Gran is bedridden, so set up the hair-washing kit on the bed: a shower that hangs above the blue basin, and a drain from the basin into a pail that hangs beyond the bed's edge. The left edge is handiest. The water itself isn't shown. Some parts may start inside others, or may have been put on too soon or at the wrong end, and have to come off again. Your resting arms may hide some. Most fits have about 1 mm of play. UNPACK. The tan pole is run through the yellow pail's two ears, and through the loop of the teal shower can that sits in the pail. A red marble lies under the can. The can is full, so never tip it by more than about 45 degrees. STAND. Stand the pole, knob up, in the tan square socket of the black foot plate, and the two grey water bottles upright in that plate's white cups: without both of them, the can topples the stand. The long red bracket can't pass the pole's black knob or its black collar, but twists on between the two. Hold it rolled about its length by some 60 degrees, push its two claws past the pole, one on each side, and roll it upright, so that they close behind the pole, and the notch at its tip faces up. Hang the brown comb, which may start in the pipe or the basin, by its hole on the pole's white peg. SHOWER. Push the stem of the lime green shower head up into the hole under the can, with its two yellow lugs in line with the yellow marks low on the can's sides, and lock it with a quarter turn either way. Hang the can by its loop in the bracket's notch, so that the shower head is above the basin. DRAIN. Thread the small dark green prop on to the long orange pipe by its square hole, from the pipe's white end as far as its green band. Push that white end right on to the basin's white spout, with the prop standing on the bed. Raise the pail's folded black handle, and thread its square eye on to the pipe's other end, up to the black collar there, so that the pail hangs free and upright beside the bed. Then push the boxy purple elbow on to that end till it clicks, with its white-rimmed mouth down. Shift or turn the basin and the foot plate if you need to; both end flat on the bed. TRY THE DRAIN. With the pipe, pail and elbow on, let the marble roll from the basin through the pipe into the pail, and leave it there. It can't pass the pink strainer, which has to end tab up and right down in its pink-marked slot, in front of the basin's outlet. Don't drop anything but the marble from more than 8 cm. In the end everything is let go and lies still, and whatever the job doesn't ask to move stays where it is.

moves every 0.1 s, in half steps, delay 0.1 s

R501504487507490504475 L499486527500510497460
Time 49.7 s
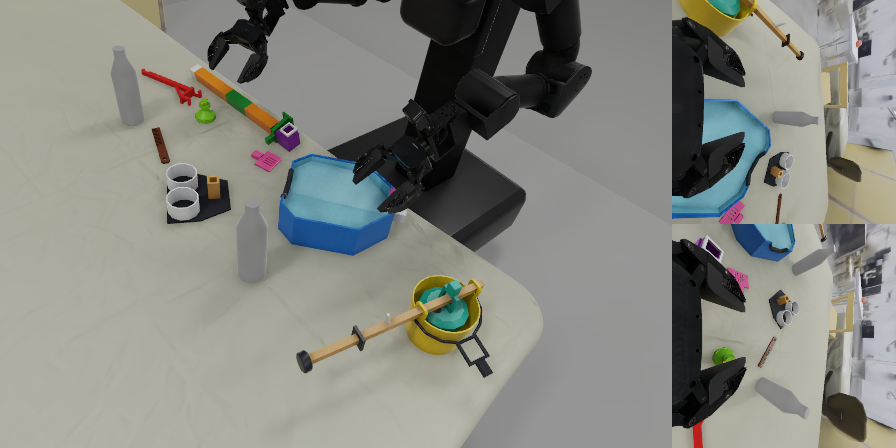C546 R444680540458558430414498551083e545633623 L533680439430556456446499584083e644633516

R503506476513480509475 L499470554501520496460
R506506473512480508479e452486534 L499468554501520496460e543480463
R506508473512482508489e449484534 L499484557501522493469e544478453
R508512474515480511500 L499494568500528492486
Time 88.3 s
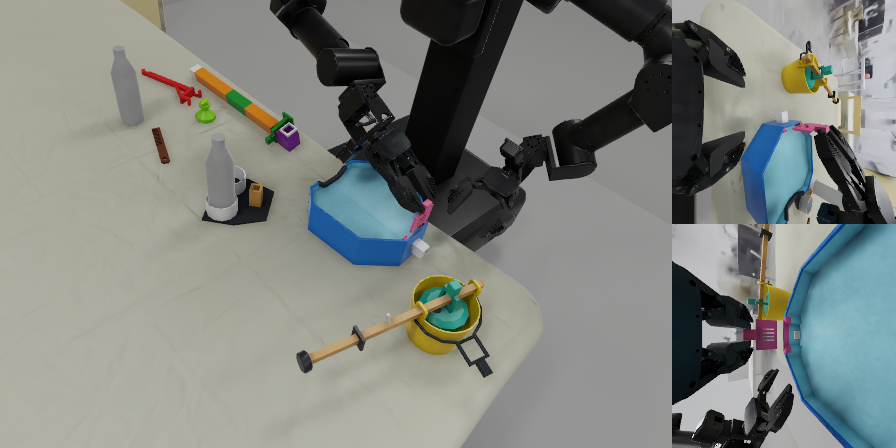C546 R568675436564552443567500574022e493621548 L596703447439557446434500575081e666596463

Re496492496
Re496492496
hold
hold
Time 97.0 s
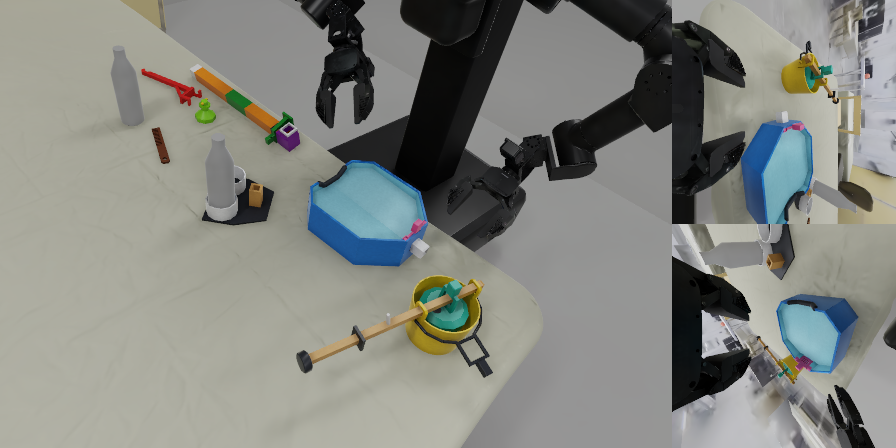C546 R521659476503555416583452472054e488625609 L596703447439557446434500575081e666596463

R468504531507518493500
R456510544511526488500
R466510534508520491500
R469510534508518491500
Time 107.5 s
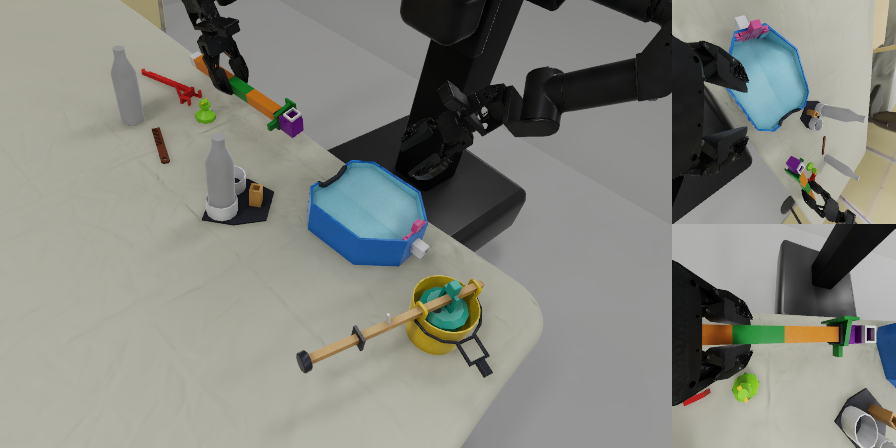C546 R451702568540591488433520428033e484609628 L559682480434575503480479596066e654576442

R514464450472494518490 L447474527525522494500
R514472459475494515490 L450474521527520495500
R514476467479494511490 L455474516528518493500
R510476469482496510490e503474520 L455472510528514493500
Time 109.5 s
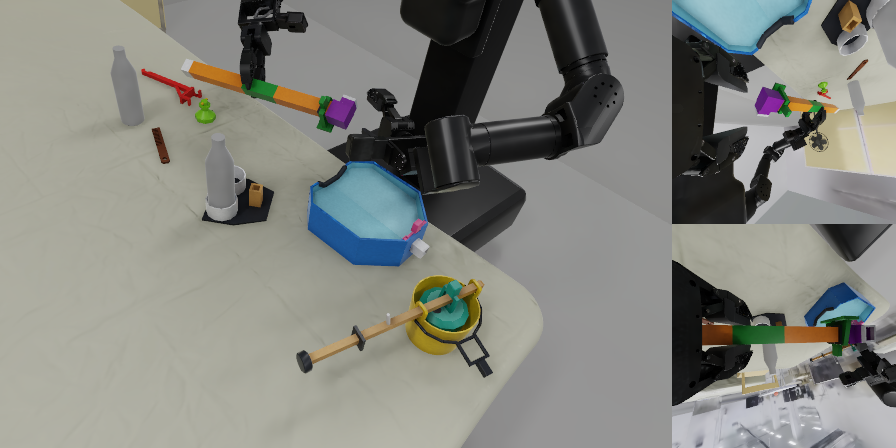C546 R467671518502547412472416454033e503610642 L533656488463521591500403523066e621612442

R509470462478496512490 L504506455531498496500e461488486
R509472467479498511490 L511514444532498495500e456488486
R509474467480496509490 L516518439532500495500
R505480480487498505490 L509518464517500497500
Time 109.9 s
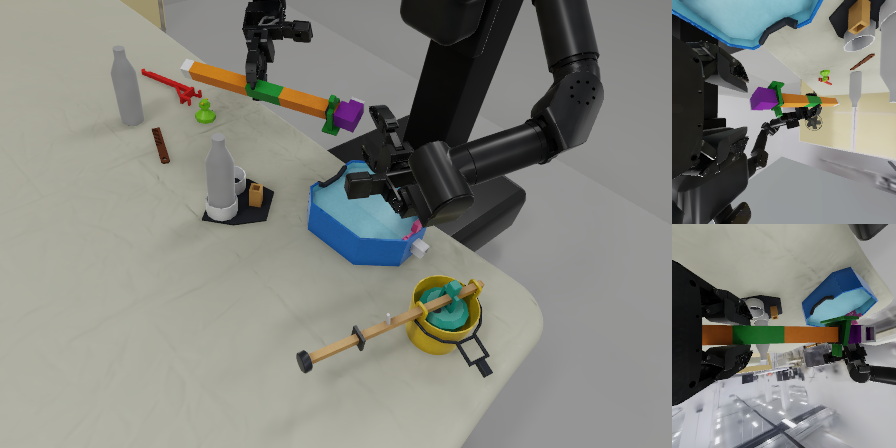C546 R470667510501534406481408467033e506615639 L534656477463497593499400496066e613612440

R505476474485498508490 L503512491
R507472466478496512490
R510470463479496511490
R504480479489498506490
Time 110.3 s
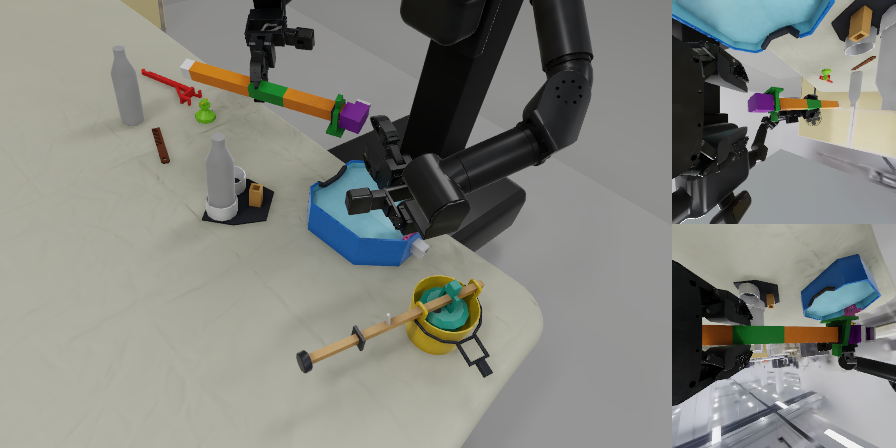C546 R472664505502523403488403477033e506619636 L535658475463493593498400492066e609612440

R502480483487498505490 Le494488492
R501480482486498506490 Le494486492
R504482481489498506490 L503502497
R502482483490500505490
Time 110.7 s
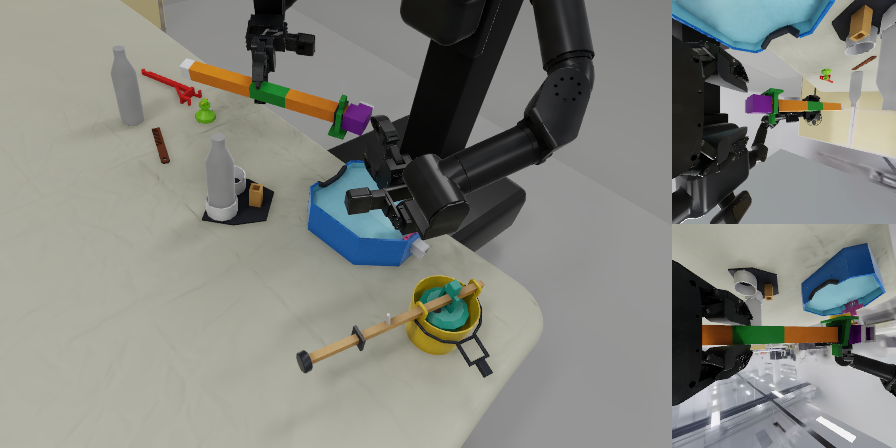C546 R473662501503516401493402484033e507621634 L535658475463494593498400492066e608611439

R501482484489500503490
R501482484490498505490
R502484486490498505490
R502484489492500503490
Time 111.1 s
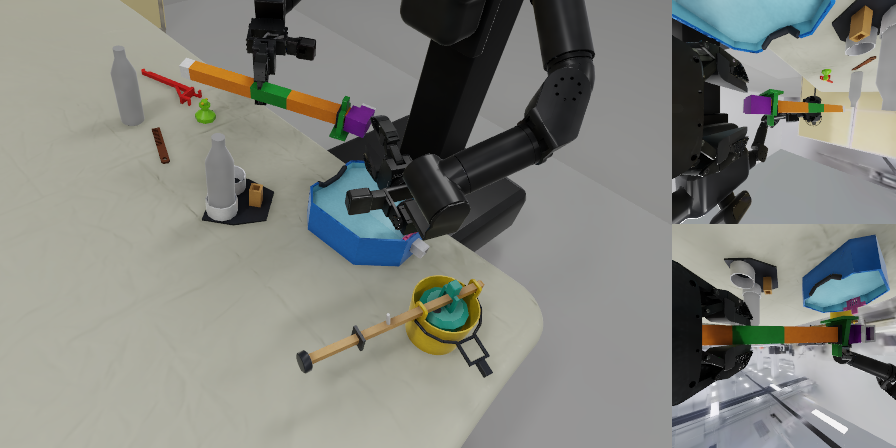C546 R474660499503511401496401489033e507623632 L535658475463493593497400492066e609610439

R501488493
R497488497
R497488497
R497488497
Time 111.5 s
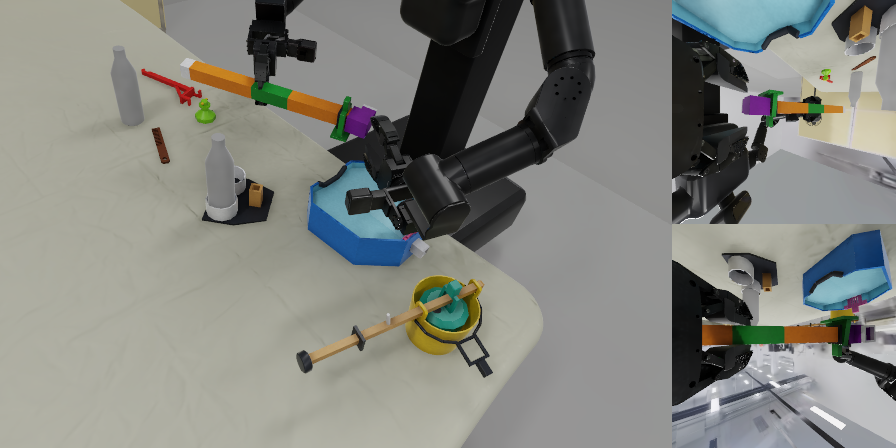C546 R474659498503510401497401490033e507624631 L535658475463494593497400492066e608610439

R497488497
R497490497
R499494499
R499496499
hold
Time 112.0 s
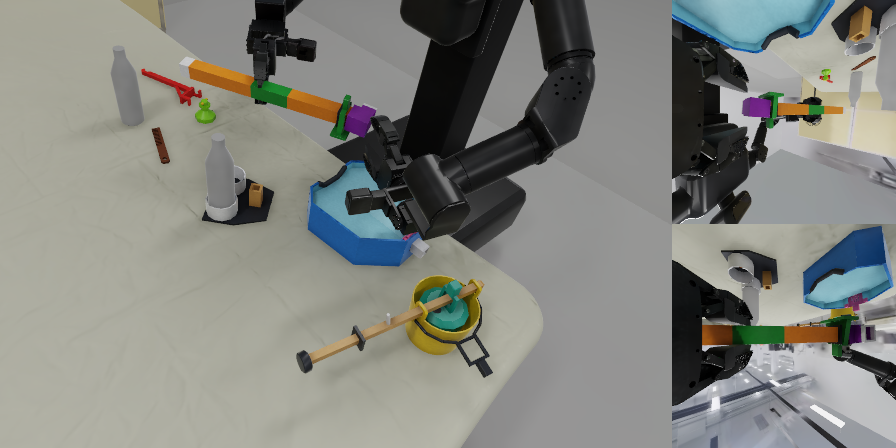C546 R474658498503509400497400491033e507624631 L535658475463494593497400492066e608610439

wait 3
L492500517503502503500
L486502533504504504500
L487502534503506503500
L490500529
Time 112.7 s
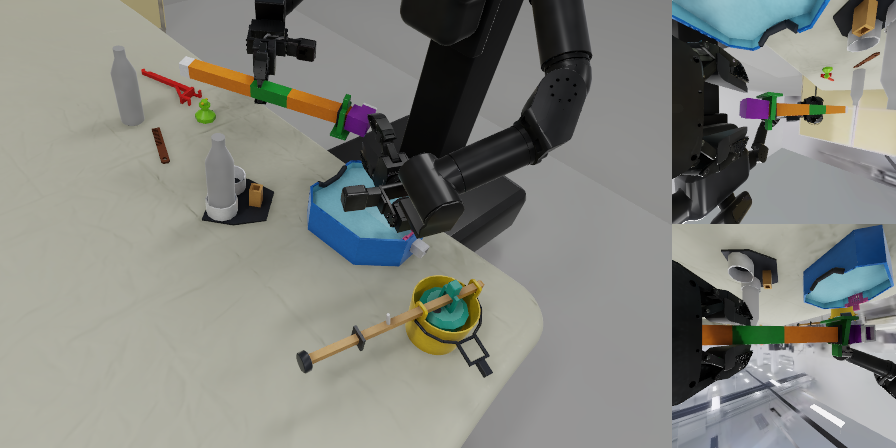C546 R474658498503508400497400492033e507624631 L534658478464492593499400491066e607611439

L491498527
L492496526503502503500
L494496519
L495496517
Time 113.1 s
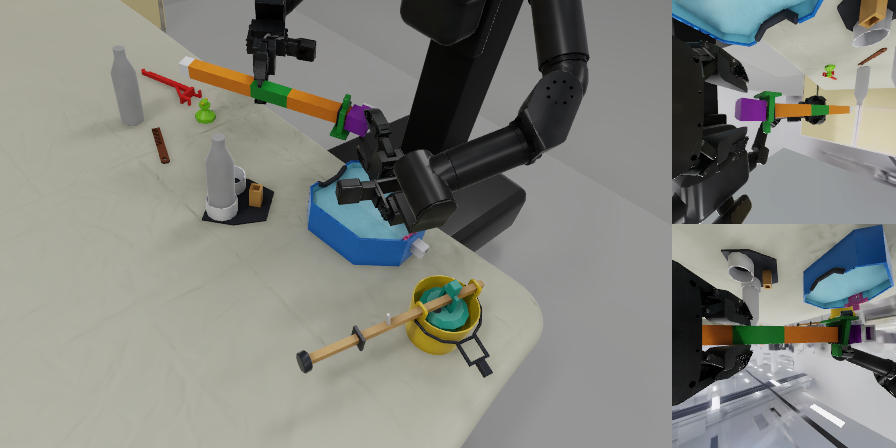C546 R474658498503508400497400492033e507624631 L532658482465492593499400491066e607613440

L495496517
L496498519
L494496519
L496496516
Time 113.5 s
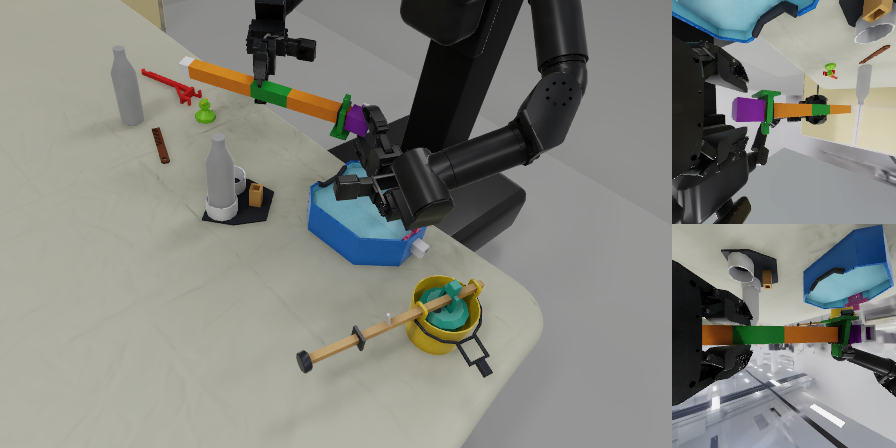C546 R474658498503508400497400492033e507624631 L531658485465492593500400491066e607613441

L499496510501500501460
L500498506503500500460
L500498503501500499460
L500500503500500500460
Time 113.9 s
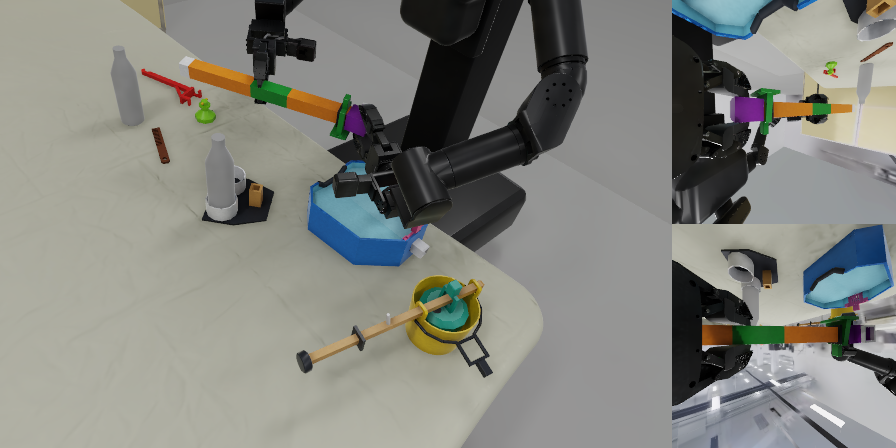C546 R474658497503508400497400492033e507624631 L530658486465491593500400490042e607614441

L500500503500502500460
L500500503500502500460
L500500503500500500460
hold
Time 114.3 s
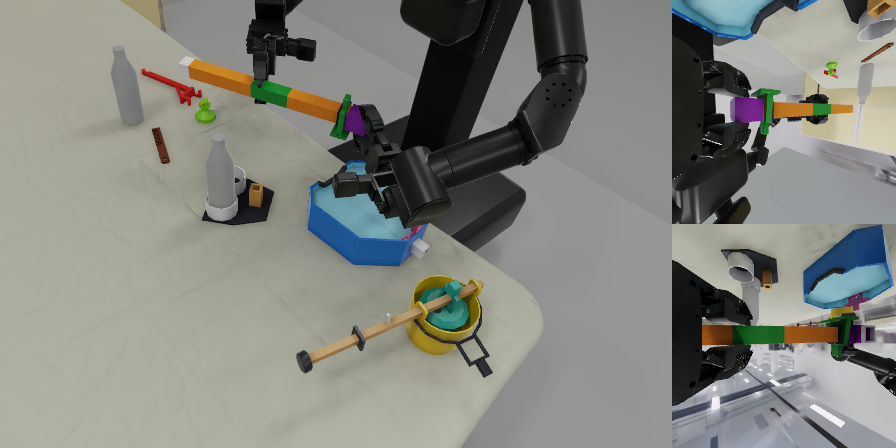C546 R474658498503508400497400492033e507624631 L531658486466491593500400490042e607614441

hold
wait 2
L506500500
L511500497
L517500494
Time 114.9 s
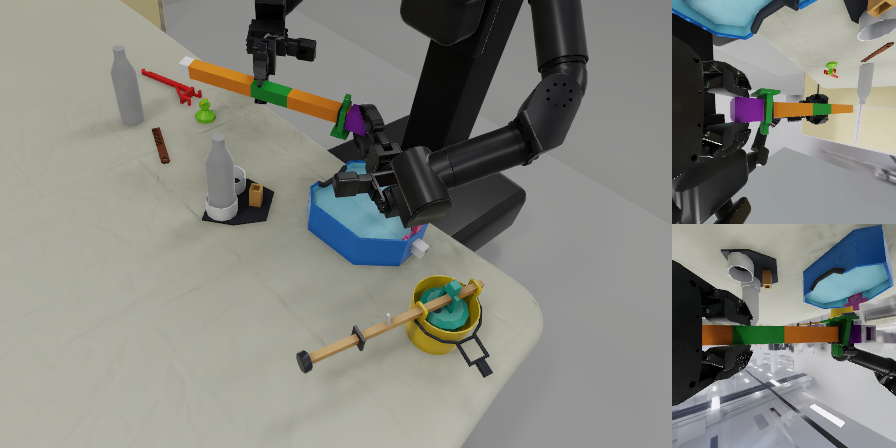C546 R474658497503508400497400492033e507624631 L531658486466491593500400490042e607614441

L518500492
R493502502 L520502491
R489502503 L522504491
R486502503 L518506492
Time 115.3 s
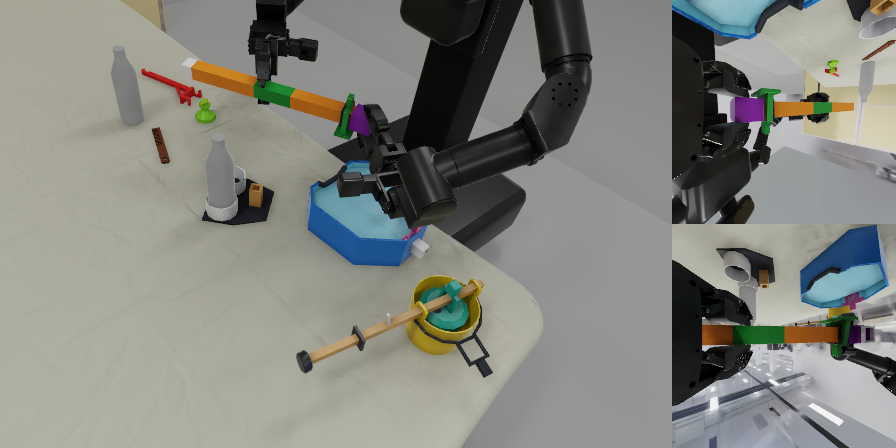C546 R475658497504508400496400492033e507624631 L534657485466490593501400490042e609613441

R493500502 L511502497
L513502495
L513502495
L511502494
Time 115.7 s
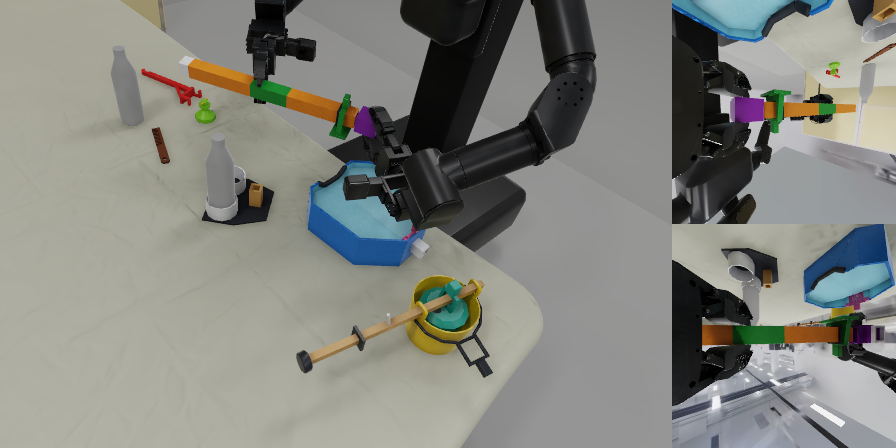C546 R473658497503508400497400492033e507624631 L536657485466491593500401490042e611613440

R504502501 L512500493
R504502501 L511502494
L506502497
hold
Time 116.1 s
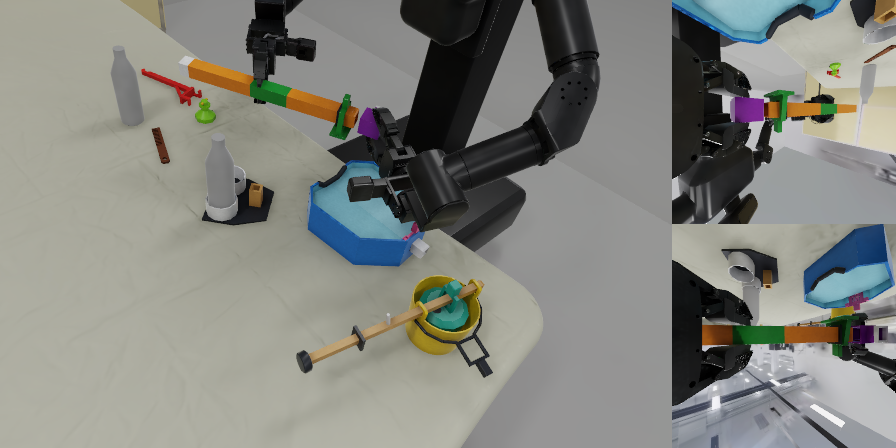C546 R474658498503508400497400492033e507624631 L538657484466491593500400490042e613612440

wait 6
L528504496497502503490
L556508493496502504490
L571516501489504506490
L573520510483506512490
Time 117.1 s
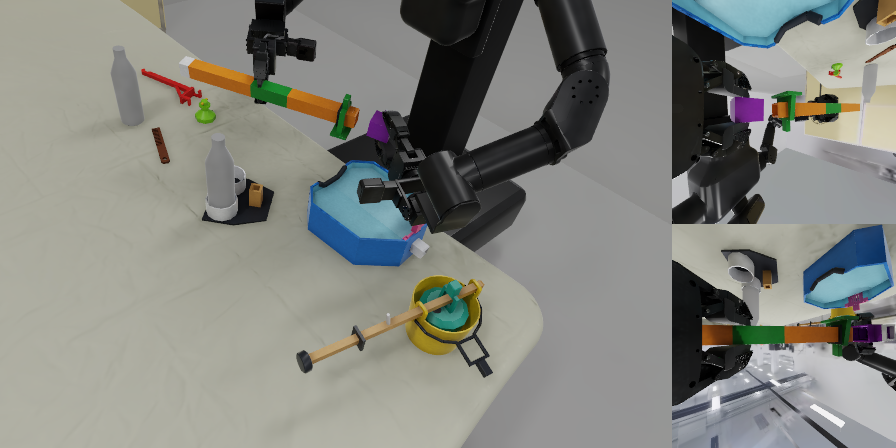C546 R474658498503508400497400492033e507624631 L545659483467493594503400493042e619610440

L571520515482506513490
L543512510490502507490
L543516504488504510490
L555522502479506516490
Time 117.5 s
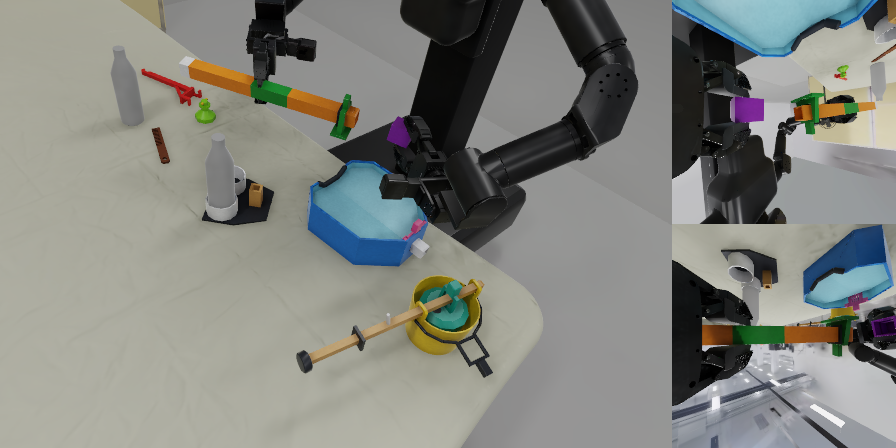C546 R474658498503508400497400492033e507624631 L557662485470500595511401504042e629605439

L555522500481506512490
L555524497481508515490
L559530492475508521490
L547522494483506512490
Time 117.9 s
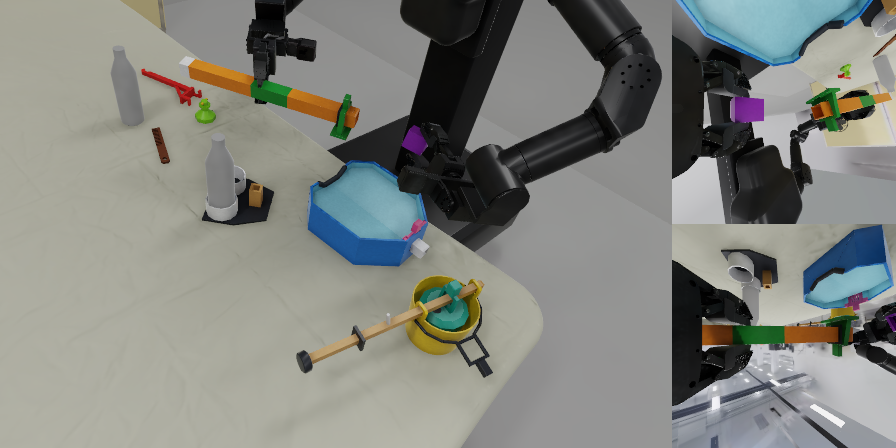C546 R474658498503508400497400492033e507624631 L568667484474512596523405518042e637600440

L545522490482506510490
L550528484474508519490
L561536475470508521490
L559536475471510522490
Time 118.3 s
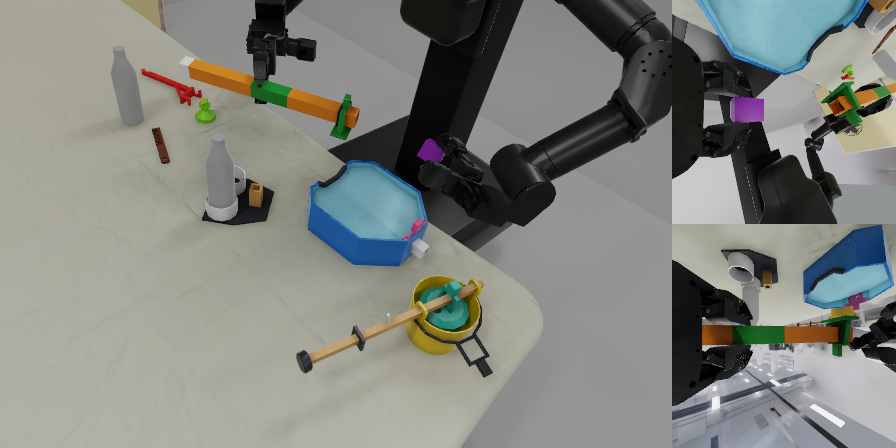C546 R474658498503508400497400492033e507624631 L577673481476525594536413533042e644593440

L554536474471510522490
L551534471472510521490
L550534467471508519490
L547536465470508521490
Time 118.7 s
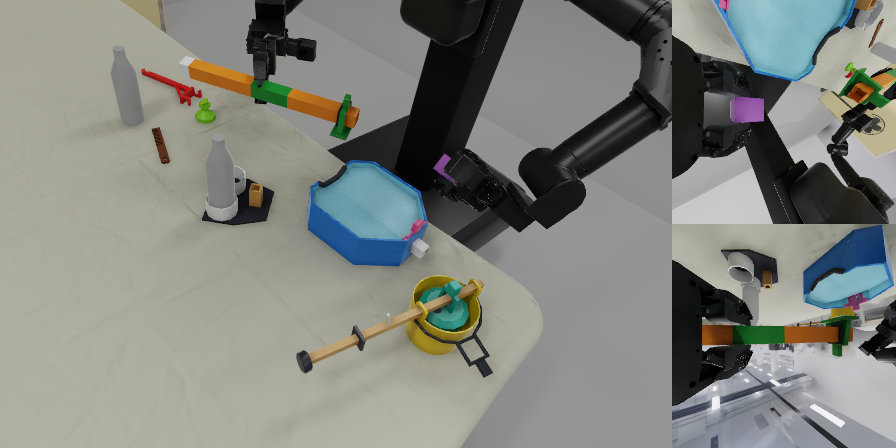C546 R474658498503508400497400492033e507624631 L587680474477541588553429547042e649586441

L547538462471510522490
L544538459471510522490
L540538455471508519490
L535536454471508519490
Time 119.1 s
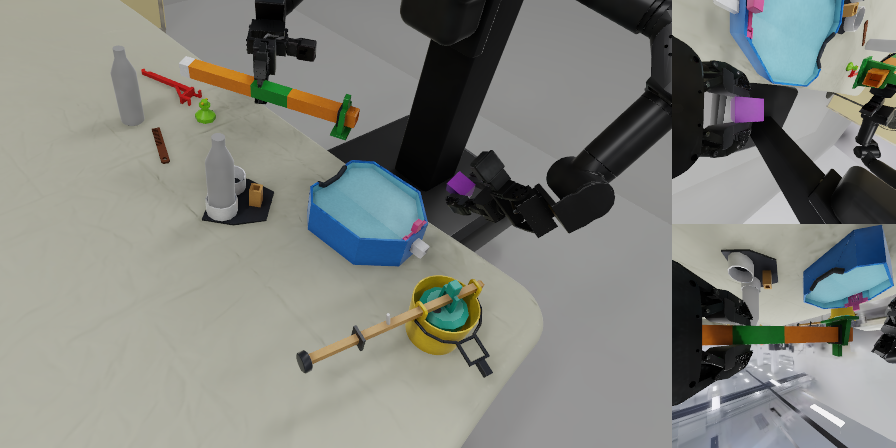C546 R474658498503508400497400492033e507624631 L595688466474556579567451557042e652583442

L524528460476506516490
L519522465483506512490
L513520468485504510490
L510522471485504510490
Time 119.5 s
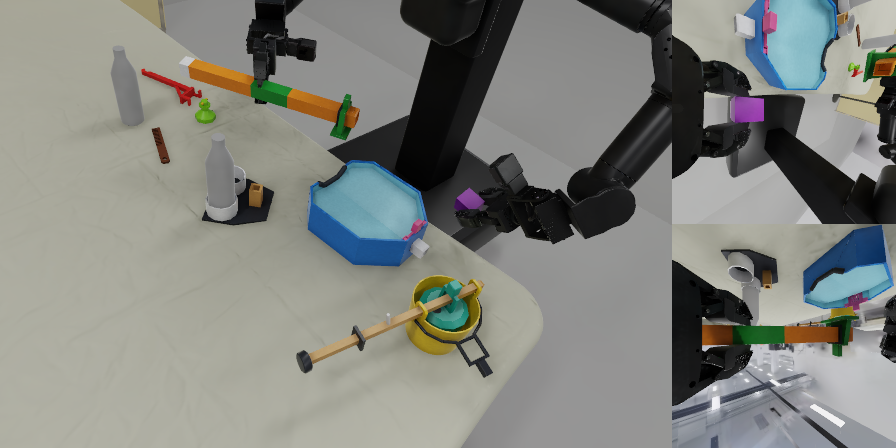C546 R474658498503508400497400492033e507624631 L600693458470564570574469560042e652583443

L507526457481506515490
L501530441475508518490
L500522456483506512490
L492518459488504510490
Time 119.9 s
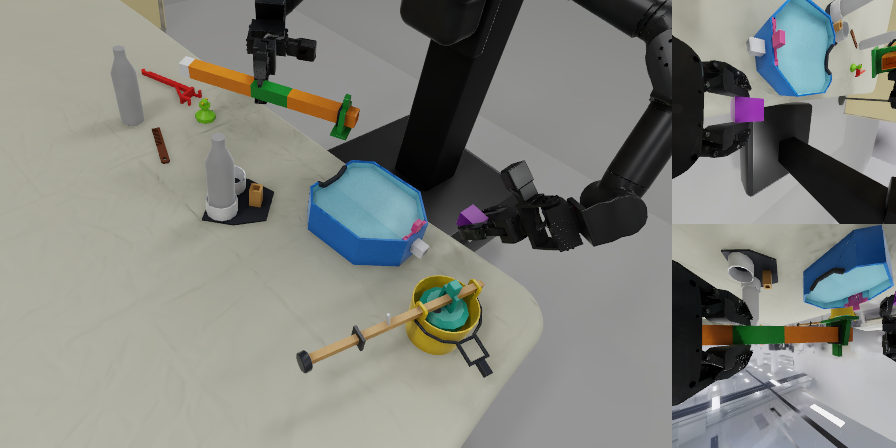C546 R474658498503508400497400492033e507624631 L601698449466571562579485560042e651586443

L486520457486504512490
L486520457485502510490
L489510476492502506490
L492514485496502504490e497526509
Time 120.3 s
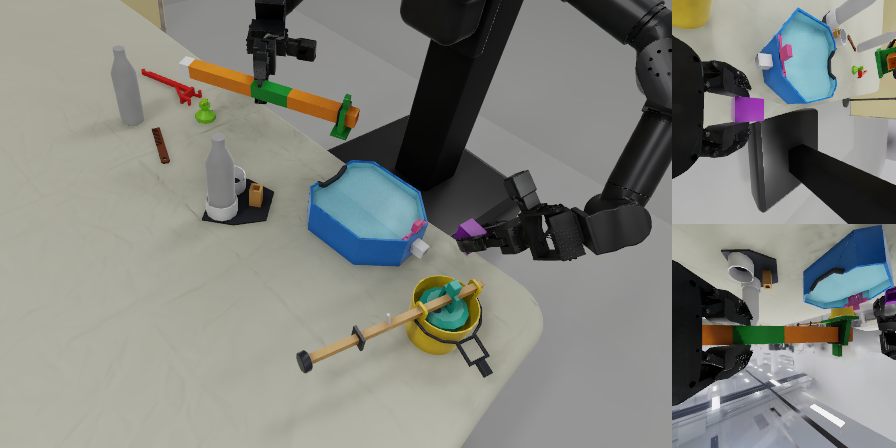C546 R474658498503508400497400492033e507624631 L600702441463573557581496559042e649591443

L493520488e493534510
L495522490497500503490
L497516492
L496514493
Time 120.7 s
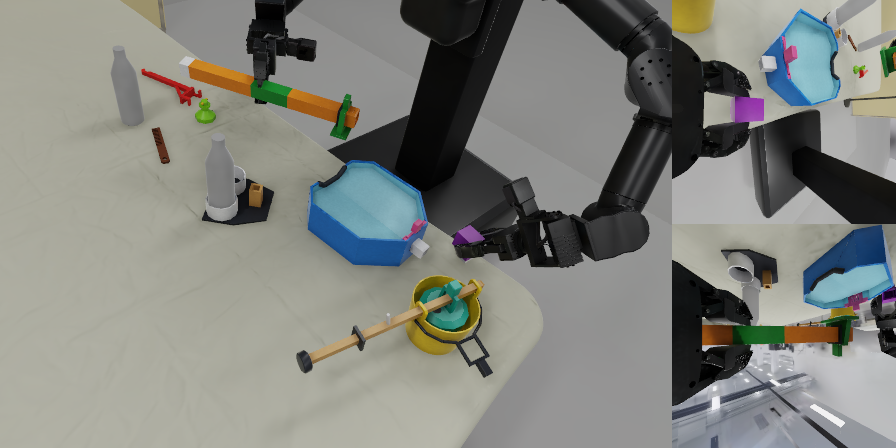C546 R474658498503508400497400492033e507624631 L599705439462574556582499558042e648596444

L496514496
L496514499
L496514499
L496512499
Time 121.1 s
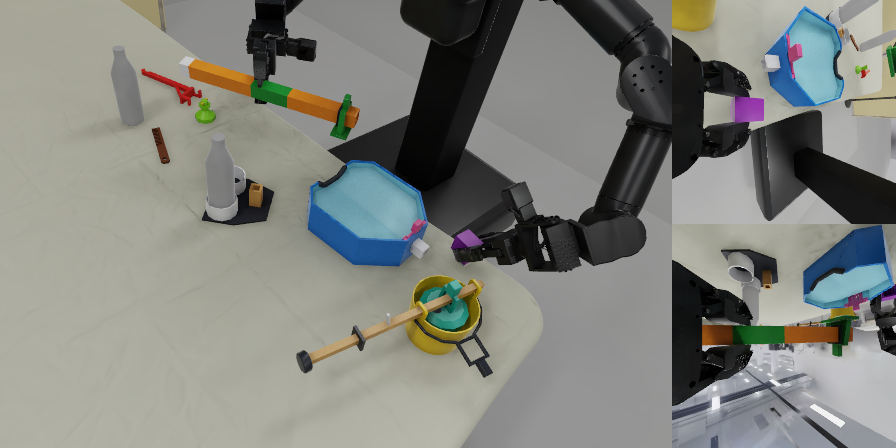C546 R474658498503508400497400492033e507624631 L599708439462574555582499558042e647599445

L496506499
hold
hold
hold
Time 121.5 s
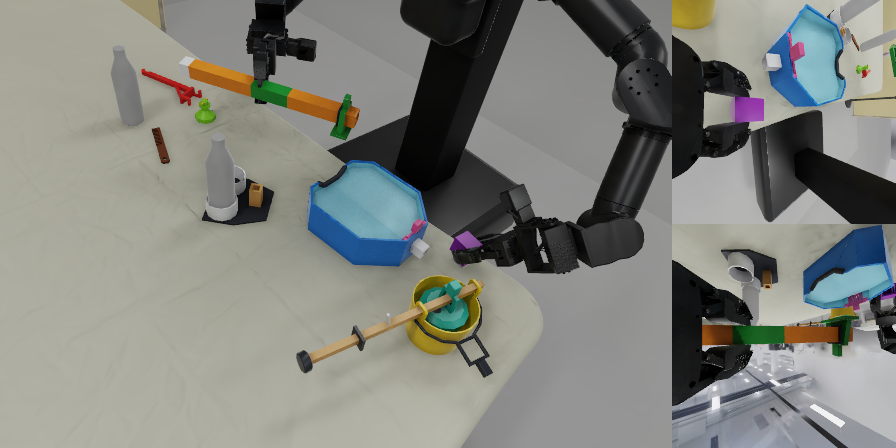C546 R474658498503508400497400492033e507624631 L599709439461574555582499558042e646601445

L499500499499500501520
L499500499499500501520
L500500500500500500518
L501500501500500500509
hold
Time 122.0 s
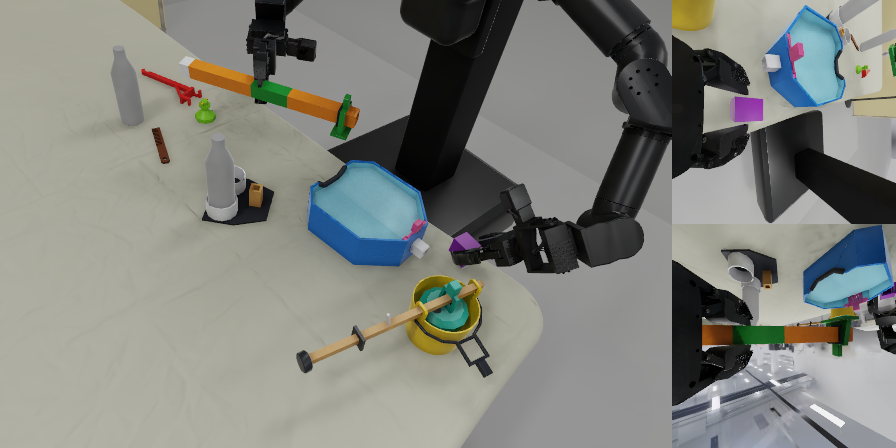C546 R474658498503508400497400492033e507624631 L599709438461574555582500558059e646601445

hold
hold
hold
L509482487
L520464472
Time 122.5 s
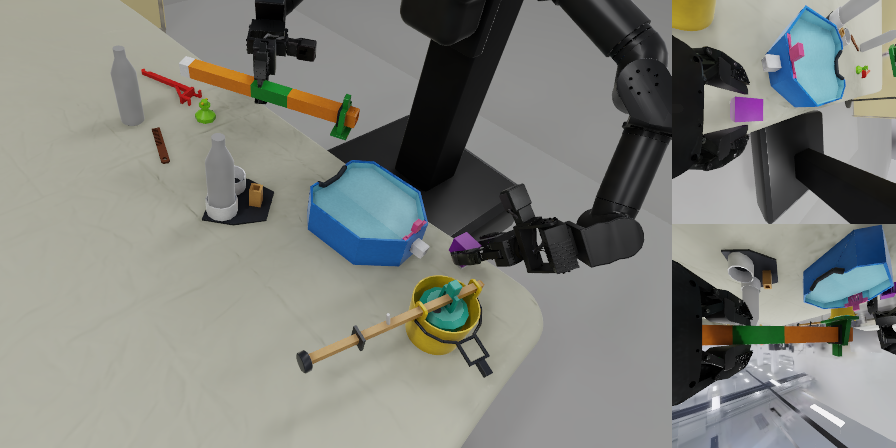C546 R474658498503508400497400492033e507624631 L599708438461574555582500558060e646600445

L524454462
L523454461
L512474476
L504492487
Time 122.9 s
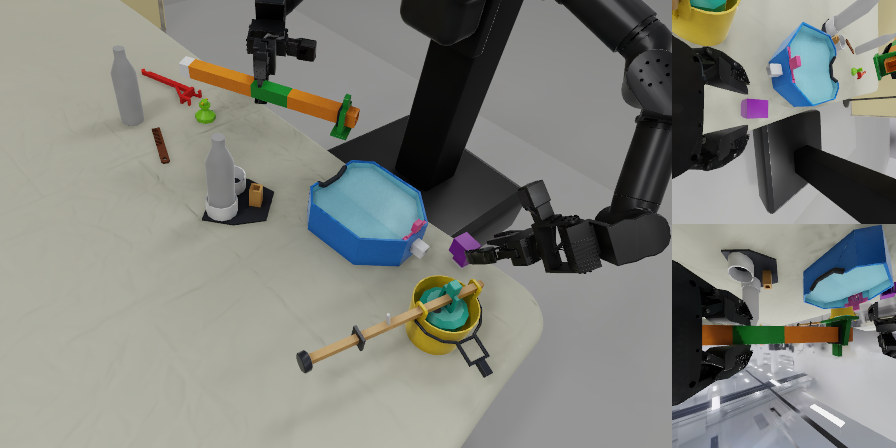C546 R474658498503508400497400492033e507624631 L603700432461574555582500558060e647596444

hold
hold
hold
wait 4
L468476522504488504484
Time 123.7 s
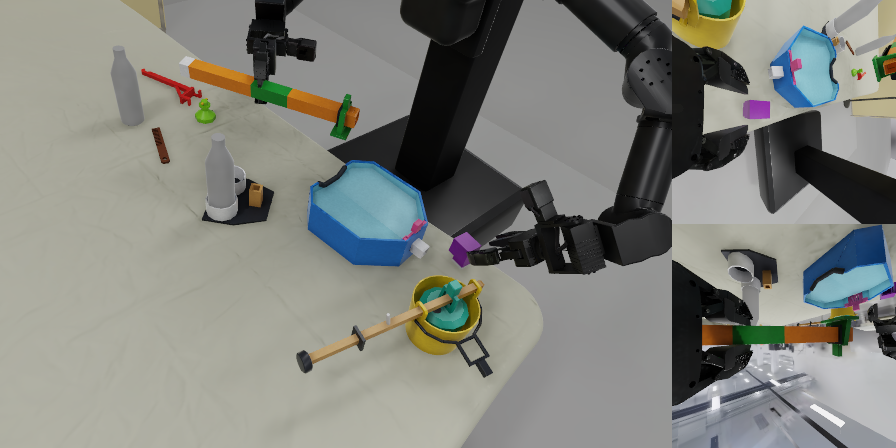C546 R474658498503508400497400492033e507624631 L604700431461574555582500558060e648595444

L438452543510476507484
L431438562514472508487
L429438567514470508494
L431438567516472507500
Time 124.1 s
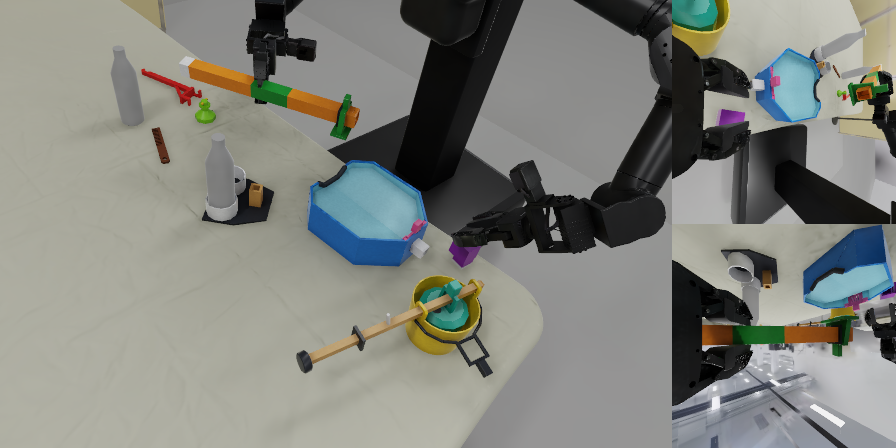C546 R474658498503508400497400492033e507624631 L589690438446568551569501572046e652583443

L433440566516472507500
L430440563514472508500
L429440565514472508500
L428440562514474508500
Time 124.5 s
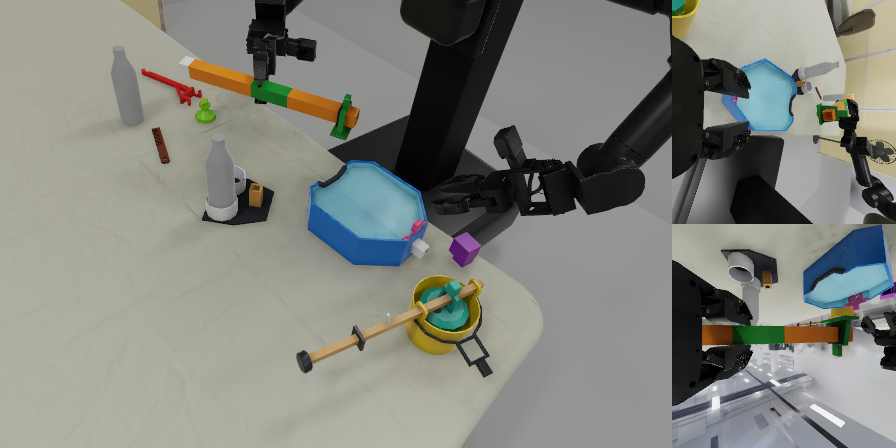C546 R474658498503508400497400492033e507624631 L573677450432559543552498585045e654570442

L430440563513476507500
L428438562510478507500
L424436563509482505500
L424436560507488504500
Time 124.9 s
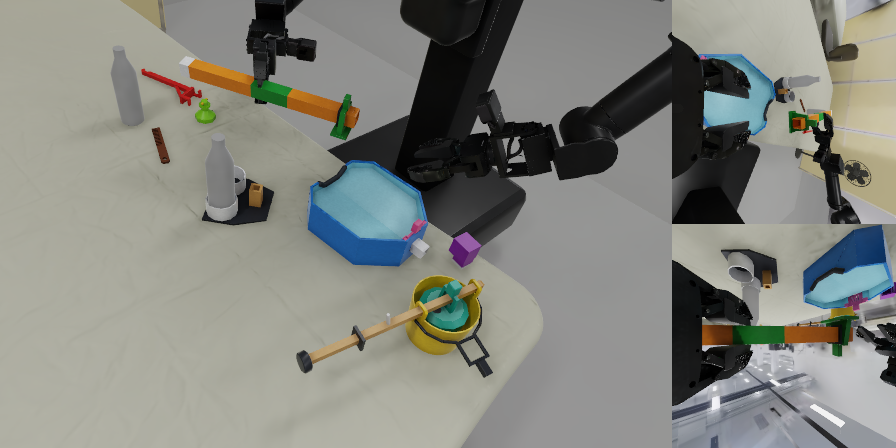C546 R474658498503508400497400492033e507624631 L558665462422552534536493593045e654563443

L424436558504494504500
L421434558
L417432559e488500492
L417430559e488516489
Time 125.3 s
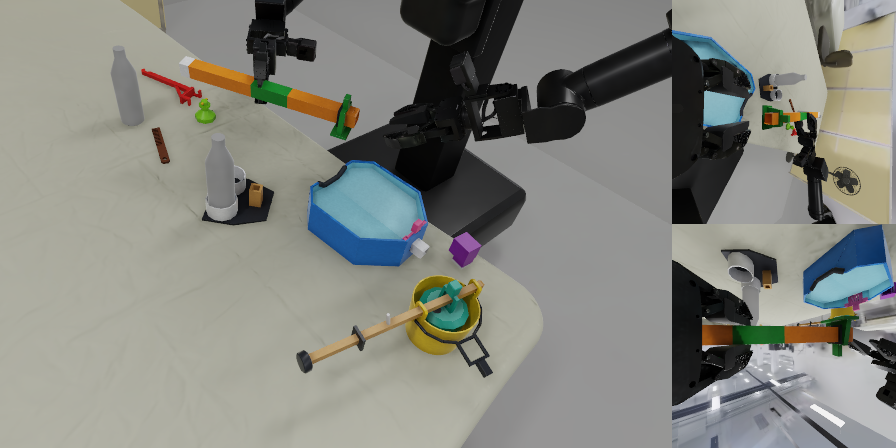C546 R474658498503508400497400492033e507624631 L542653473419550531531491595045e654561442

L424436560
L455460537
L482480513
hold
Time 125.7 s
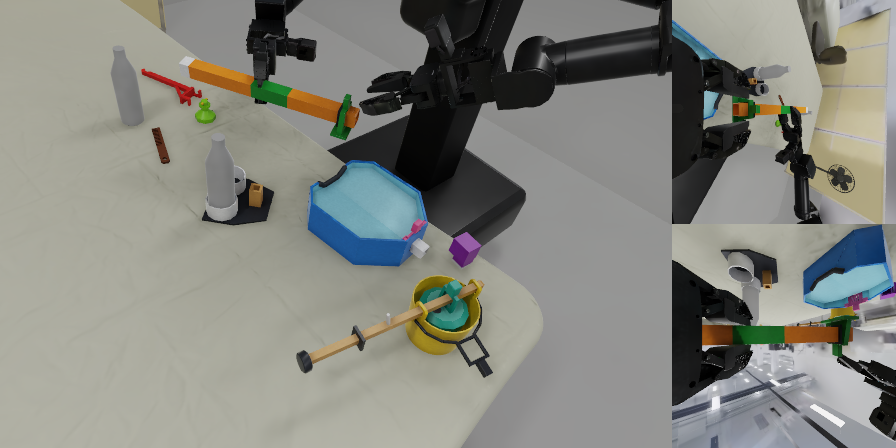C546 R474658498503508400497400492033e507624631 L530643482419549532532491594045e652566441

hold
hold
L485510508
L471520511499498499500
L473514508
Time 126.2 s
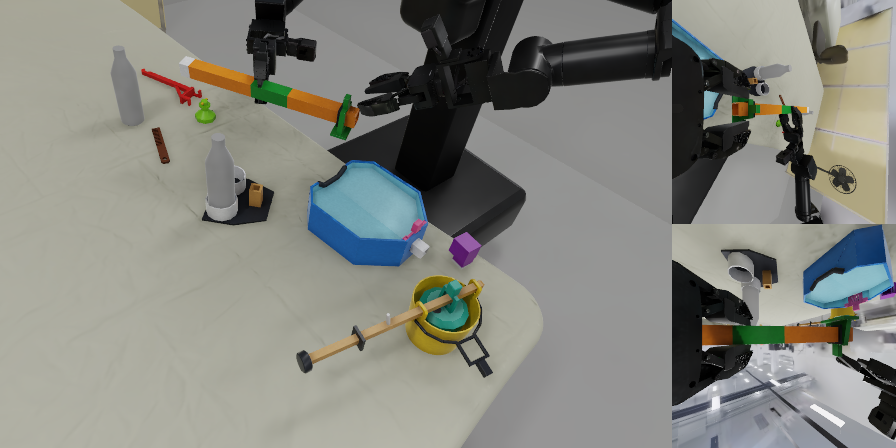C546 R474658498503508400497400492033e507624631 L528645483420550532532491594045e652569441

L478510506
L480512503
L480512503
L486508500
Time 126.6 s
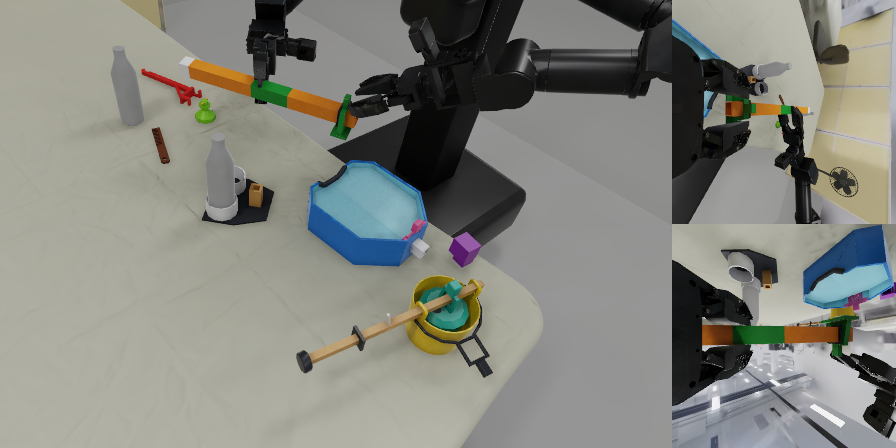C546 R474658498503508400497400492033e507624631 L524647485419550531531491595045e651580441

L487506502
L487508502
L487508502
L489508500
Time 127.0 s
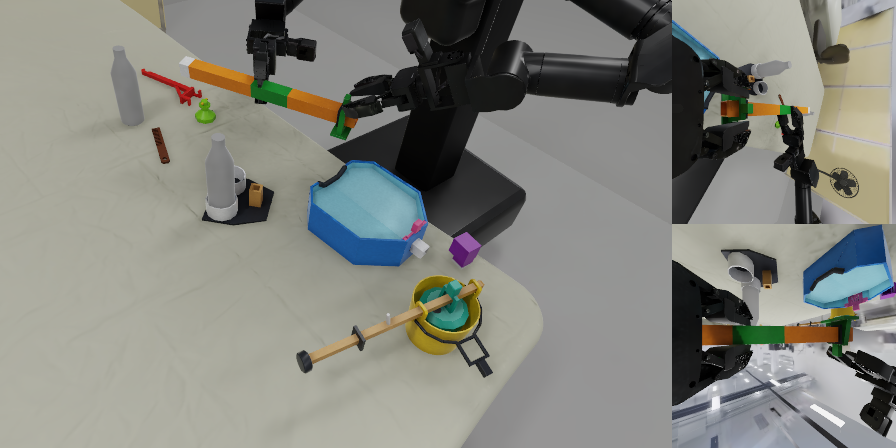C546 R474658498503508400497400492033e507624631 L521649485419550531531491595045e650585441

L490506499
L494504500500498500460
L499504499500498500460
L501504501500500500464
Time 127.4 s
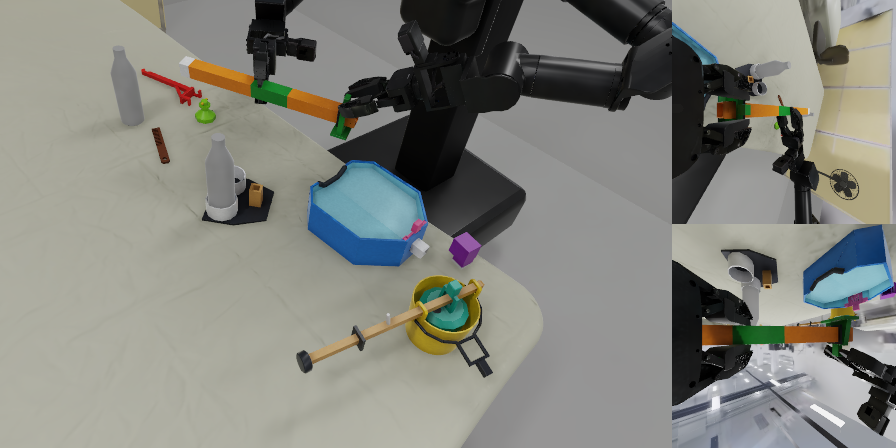C546 R474658498503508400497400492033e507624631 L520649485419550531531492595028e649588442

L501502501500500500481
L501502501501500499481
L501502501501500499481
hold
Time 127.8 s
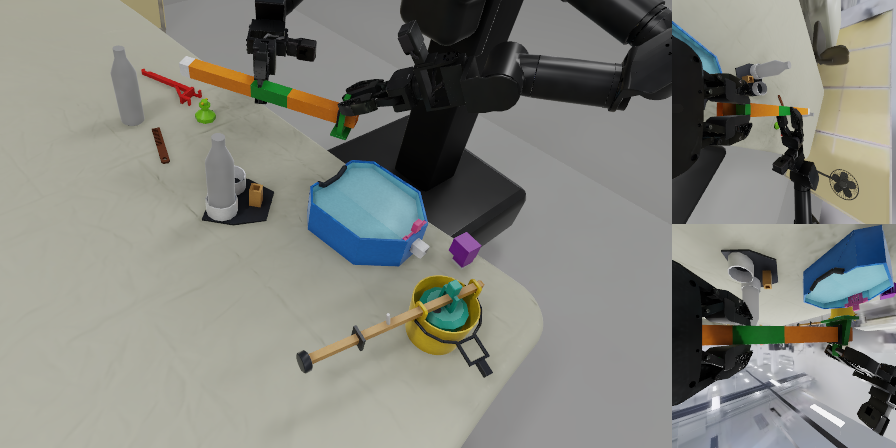C546 R474658498503508400497400492033e507624631 L520649486419550531531491595020e649588442

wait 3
L517502494
L531502488
L538504486
L539504487
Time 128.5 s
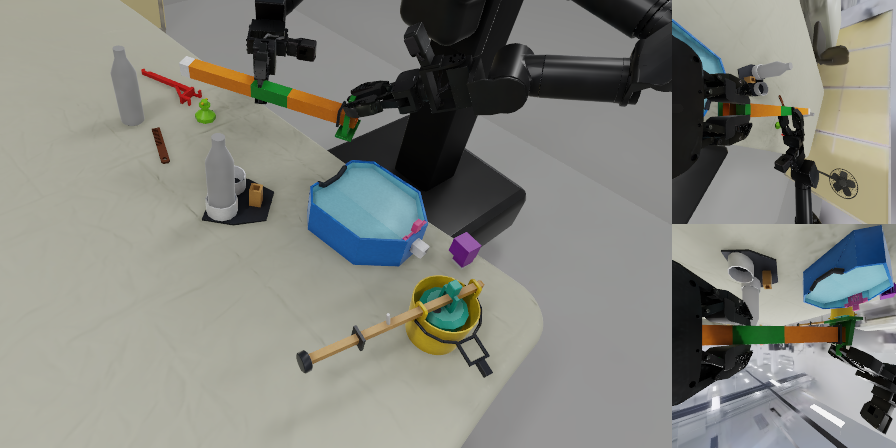C546 R474658498503508400497400492033e507624631 L523649484419550531531491595020e650582441

L543502489
L546500489
L557490501
L565482512
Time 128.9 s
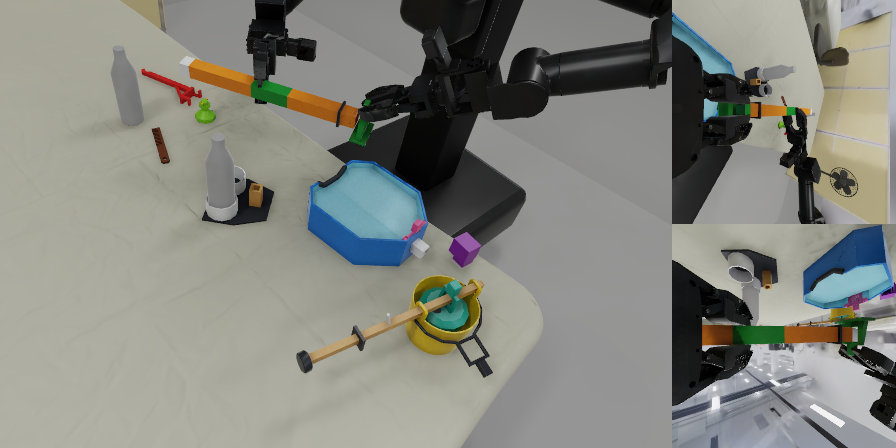C546 R474658498503508400497400492033e507624631 L532649482419550531531491595020e652569441

L557482515
L557482515499500499490
L563476518
L569476520
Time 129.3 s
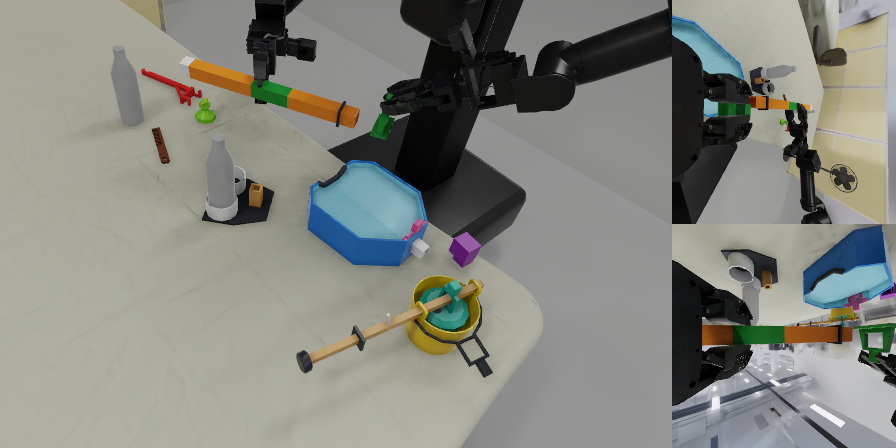C546 R474658498503508400497400492033e507624631 L544644484419550530531493595020e651552442

L546484513
L540486519499500499490
L546482524
L514502538
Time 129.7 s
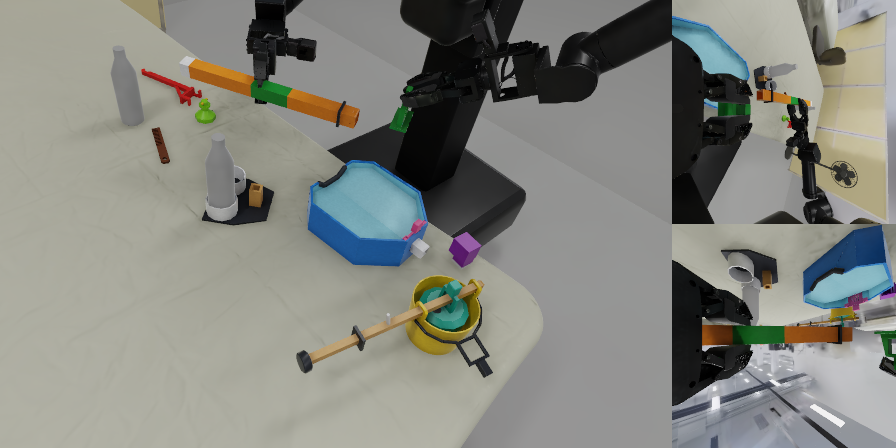C546 R474658498503508400497400492033e507624631 L554640488419550530531494595020e650543444

L473524543497500500490e505562477
L469510534e502552480
L464510529
L450524530
